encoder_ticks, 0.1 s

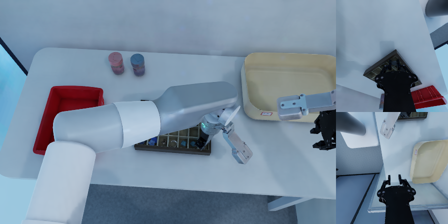R joints 150 52 -146 -101 36 29 80, 383 -294 269, 0 -1 -100, 100 2 0, 29. L joints -91 -2 109 -65 -15 26 -70, 430 -54 43, -1 0 -100, -80 59 1, 17. Camera 122 37 862, 45 4 -89, 9 -100 0
3756,2635,392,901,2455,2373,2954,29,1017,2023,3285,1305,1874,2343,1252,17

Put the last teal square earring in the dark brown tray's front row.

3756,2635,392,901,2455,2373,2954,30,1018,2023,3286,1307,1872,2345,1256,28
